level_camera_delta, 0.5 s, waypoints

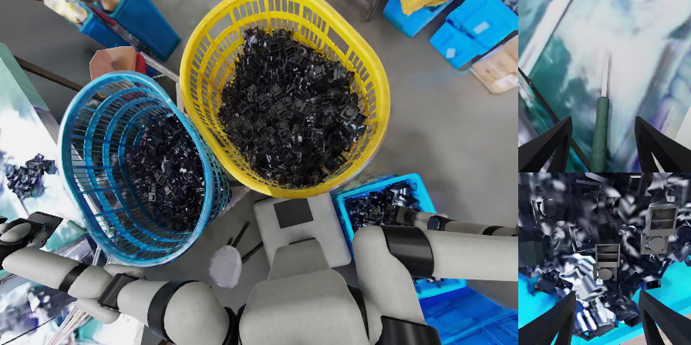R 455 903 -143, 0 100 0, -96 0 27, 51. L -827 443 -147, -72 70 3, 33 30 89, 52. Camera 1256, -20 98 5, 98 20 0

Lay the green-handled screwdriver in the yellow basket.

R500500500500500500501 L485547487500489502501
